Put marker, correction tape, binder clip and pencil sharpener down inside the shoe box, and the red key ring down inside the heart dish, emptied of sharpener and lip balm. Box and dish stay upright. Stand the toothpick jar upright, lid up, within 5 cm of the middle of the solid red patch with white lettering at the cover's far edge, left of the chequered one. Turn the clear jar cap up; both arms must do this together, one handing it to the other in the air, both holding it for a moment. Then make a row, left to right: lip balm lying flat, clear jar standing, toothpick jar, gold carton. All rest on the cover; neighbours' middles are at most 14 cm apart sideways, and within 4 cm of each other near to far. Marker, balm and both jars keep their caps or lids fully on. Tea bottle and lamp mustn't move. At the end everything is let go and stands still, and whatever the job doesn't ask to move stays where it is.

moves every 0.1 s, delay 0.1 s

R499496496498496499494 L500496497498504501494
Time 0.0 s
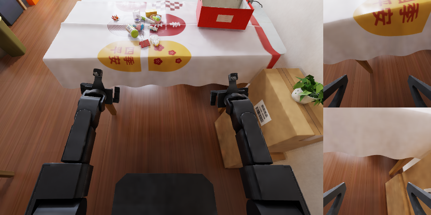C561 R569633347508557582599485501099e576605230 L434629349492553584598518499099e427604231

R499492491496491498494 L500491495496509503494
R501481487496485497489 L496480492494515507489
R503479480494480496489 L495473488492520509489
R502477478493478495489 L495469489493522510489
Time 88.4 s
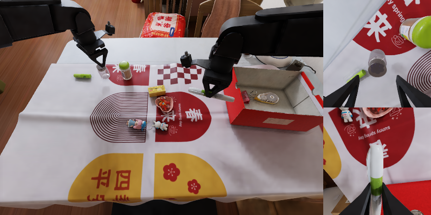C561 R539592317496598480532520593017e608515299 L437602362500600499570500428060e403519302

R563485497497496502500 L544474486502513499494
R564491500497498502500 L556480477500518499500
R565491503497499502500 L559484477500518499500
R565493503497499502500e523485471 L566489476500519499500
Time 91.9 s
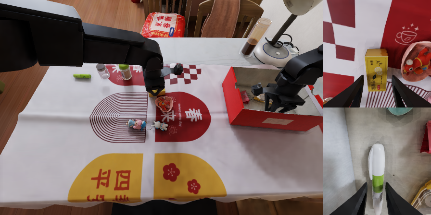C561 R598616311496594465509535593029e627524280 L492619339500600500520500402046e430529314

R500461501 L500508501
R502451495 L500503500
R506448493 L501499501500500500494
R505450492 L501499501500500500494
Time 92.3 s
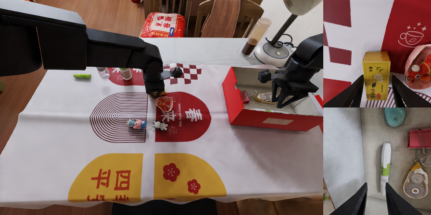C561 R597601314496594466509534594029e628515279 L492622339500600499520499402044e431531314

R503463492 L501499501500500500489
R503475492 L501499501501500500489
R503490490 L501499501501500500489
R503497491e502493496 L501499500500501500489
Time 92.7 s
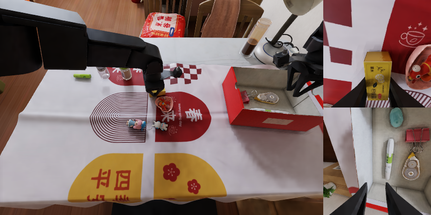C561 R597587314496594467508533594029e629506276 L492622339500600499520499402030e431531314

R503501491e501496497 L501499500500501500489
R503500493 L501499500500500500489
R502500493 L501499500500500499494
R502500493 L501499500500500499494
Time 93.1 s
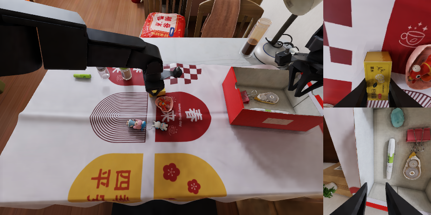C561 R597586313495594467509534594029e629505275 L492622339500600499520500402028e431531314

R503500495 L501499500500500500494
R503500497 L501499500500500500505
hold
hold
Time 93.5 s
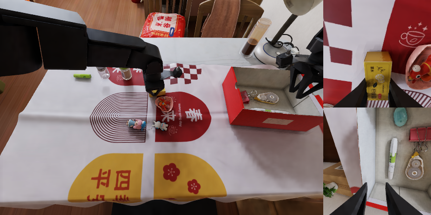C561 R598586312496594466509534594029e630505275 L492622339500600500520500402028e431531314

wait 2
L500489501
L500479501
L500469507501496499500
L498463515502492498500
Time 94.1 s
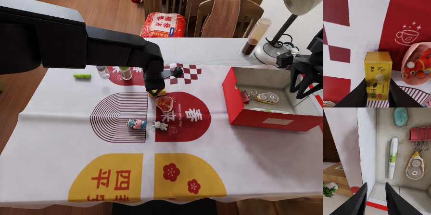C561 R598586312496594466509534594029e630505274 L492619338499600498520498402028e431529314

L491473524502486499500
L486485529501481500500
L484495535501478500500
L483499541502475500500
